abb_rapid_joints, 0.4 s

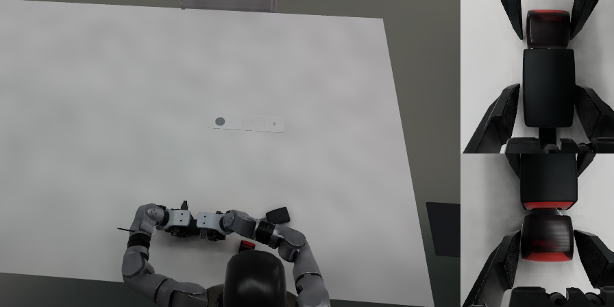R joints -70 -3 67 23 34 53 25, 237 128 18, 2 50 -86, 100 -2 1, 55. L joints -32 60 -35 36 -18 -23 -76, 239 196 20, 0 -66 -76, -100 1 -1, 53. Camera -2 51 1121, 43 3 -90, 7 -100 1
T_ROB_R: MoveAbsJ [-70.4,-2.6,67.3,22.8,33.6,53.2,24.9], vmax, fine, tool0;
T_ROB_R: g_MoveTo 55.1;
T_ROB_L: MoveAbsJ [-31.6,60.5,-34.6,35.6,-17.5,-23.3,-75.6], vmax, fine, tool0;
T_ROB_L: g_MoveTo 53.4;

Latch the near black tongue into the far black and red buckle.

T_ROB_R: MoveAbsJ [-70.9,-2.6,67.0,22.1,34.2,54.9,24.8], vmax, fine, tool0;
T_ROB_R: g_MoveTo 71.8;
T_ROB_L: MoveAbsJ [-31.3,61.5,-34.8,34.2,-17.7,-21.9,-75.8], vmax, fine, tool0;
T_ROB_L: g_MoveTo 71.9;
